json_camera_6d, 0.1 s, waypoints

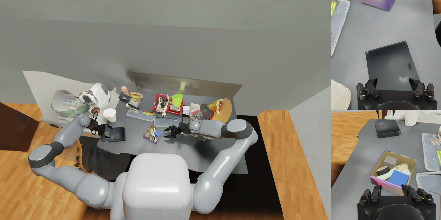R -7 193 1243, -72 27 64, 6 -89 45, 48. L -452 193 1279, 44 41 80, -13 91 -39, 75. Camera 1295, 2 -44 -90
{"right": {"position": [-0.007, 0.193, 1.243], "rotation": [-0.691, -0.358, -0.628, 0.057, -0.893, 0.446], "gripper": 0.048}, "left": {"position": [-0.452, 0.193, 1.279], "rotation": [0.887, -0.072, -0.456, -0.129, 0.910, -0.395], "gripper": 0.075}}

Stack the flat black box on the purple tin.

{"right": {"position": [-0.008, 0.194, 1.243], "rotation": [-0.691, -0.357, -0.628, 0.057, -0.893, 0.446], "gripper": 0.048}, "left": {"position": [-0.471, 0.196, 1.280], "rotation": [0.886, -0.134, -0.444, -0.068, 0.909, -0.411], "gripper": 0.076}}
